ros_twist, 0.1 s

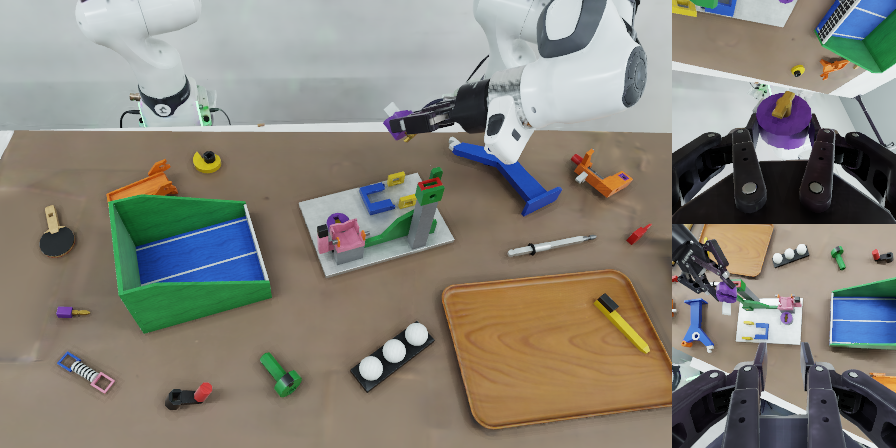R 307 -153 504, 41 36 -84, 35 -91 -22, 30. L 394 98 287, -40 -70 -60, 67 -66 33, 50. Camera 1030 -45 896, -58 3 -82, 2 100 2

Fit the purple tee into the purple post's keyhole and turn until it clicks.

right_twist: {linear: {x: -0.026, y: 0.145, z: -0.076}, angular: {x: -0.22, y: -0.65, z: 0.99}}
right_gripper: {position: 0.030}
left_twist: {linear: {x: -0.078, y: -0.125, z: 0.026}, angular: {x: -0.15, y: 0.45, z: 0.33}}
left_gripper: {position: 0.010}
